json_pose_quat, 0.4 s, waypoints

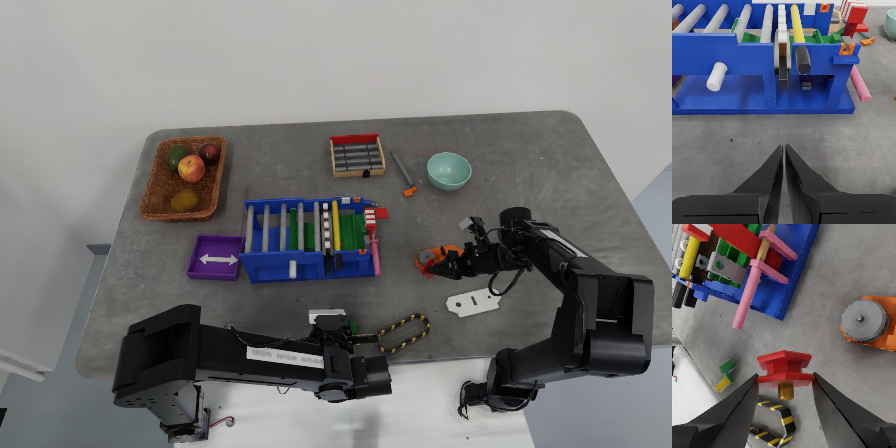R 252 -223 94, 21 73 -65, 35 -67 -65, 41. L 165 19 107, 87 -2 -49, -2 -100 -1, 0. Camera -134 23 865, 57 -4 -82, -8 -100 -1
{"right": {"position": [0.252, -0.223, 0.094], "rotation": [0.384, -0.899, -0.122, -0.169], "gripper": 0.041}, "left": {"position": [0.165, 0.019, 0.107], "rotation": [0.003, 0.863, -0.012, 0.506], "gripper": 0.000}}

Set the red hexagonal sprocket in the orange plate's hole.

{"right": {"position": [0.265, -0.239, 0.104], "rotation": [0.395, -0.915, 0.026, -0.079], "gripper": 0.000}, "left": {"position": [0.166, 0.019, 0.106], "rotation": [0.004, 0.863, -0.013, 0.504]}}
